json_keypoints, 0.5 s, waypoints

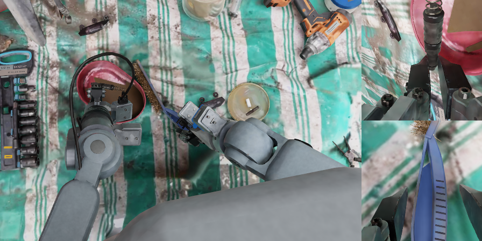R 313 -14 33, 39 36 -85, 68 -73 0, 48. L 426 181 102, 67 4 -74, -72 25 -64, 8. Camera 107 33 1186, 18 -4 -98, -19 -98 0
{"right": {"points": [265.8, -57.2, 134.8, 289.2, 11.5, 33.3, 335.9, -38.5, 33.3]}, "left": {"points": [345.8, 176.5, 190.9, 416.2, 184.7, 93.0, 436.8, 177.6, 111.4]}}

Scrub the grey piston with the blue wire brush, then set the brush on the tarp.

{"right": {"points": [264.5, -56.2, 118.7, 288.2, 12.0, 17.0, 334.0, -38.1, 16.7]}, "left": {"points": [345.7, 176.3, 191.1, 419.2, 183.5, 95.9, 433.7, 178.6, 108.8]}}
